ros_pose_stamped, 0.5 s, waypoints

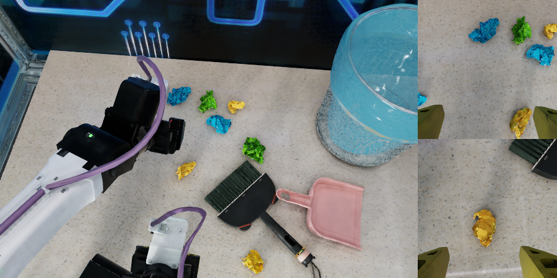R 241 82 96, 50 -3 -86, -7 -100 0, 57. L 485 140 160, 63 -6 -77, -11 -99 -1, 72. Camera 167 7 759, 44 3 -90, 9 -100 1
right_pose: {position: {x: 0.2409, y: 0.0819, z: 0.0959}, orientation: {x: 0.965, y: -0.035, z: 0.260, w: 0.007}}
right_gripper: {position: 0.0565}
left_pose: {position: {x: 0.4847, y: 0.1401, z: 0.1604}, orientation: {x: 0.940, y: -0.052, z: 0.336, w: 0.015}}
left_gripper: {position: 0.0722}

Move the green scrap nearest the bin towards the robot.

right_pose: {position: {x: 0.2636, y: 0.0842, z: 0.0161}, orientation: {x: 0.967, y: -0.028, z: 0.252, w: 0.018}}
right_gripper: {position: 0.0573}
left_pose: {position: {x: 0.4849, y: 0.1401, z: 0.1606}, orientation: {x: 0.940, y: -0.053, z: 0.336, w: 0.015}}
left_gripper: {position: 0.0724}
